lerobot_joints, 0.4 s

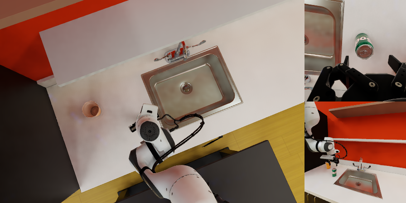R joints 5 4 4 -147 -3 162 0, 498 86 257, 18 4 -98, -16 99 1, 88. Camera 417 75 1414, 13 -5 -99, -36 -93 0
{"j1.pos": 5.3, "j2.pos": 4.2, "j3.pos": 4.0, "j4.pos": -146.6, "j5.pos": -3.4, "j6.pos": 161.6, "j7.pos": 0.3, "grip.pos": 100}

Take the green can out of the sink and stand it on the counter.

{"done": true}
